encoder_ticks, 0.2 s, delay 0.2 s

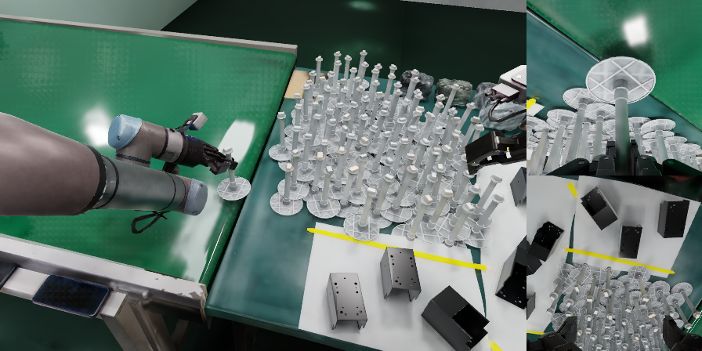R joints 44 -125 110 -93 -70 -42, 377 -365 405, 47 2 -88, -2 100 1, 87. L joints 75 -59 108 -181 -124 28, 673 107 126, 40 -69 -61, 84 53 -5, 17. Camera -65 -24 792, 72 4 -69, 6 -100 0
2551,621,3294,986,1255,1570,87,2898,1377,3273,-14,641,2370,17

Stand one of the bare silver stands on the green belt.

2551,621,3294,986,1255,1570,87,3000,1234,3491,-36,620,2468,0
